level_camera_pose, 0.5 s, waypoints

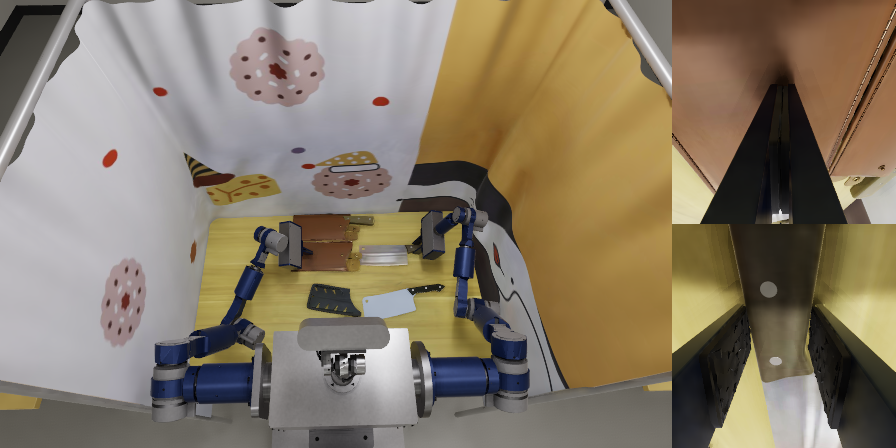R 316 1349 637, -24 97 8, -5 7 -100, 30. L -95 1344 613, 42 89 20, -3 -21 98, 0. Camera 1369, 1 88 48, 100 -1 0
R579837409476597508495507400030 L476836403542589520497479598000

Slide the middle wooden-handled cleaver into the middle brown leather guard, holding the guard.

R583837409476597508494507400000
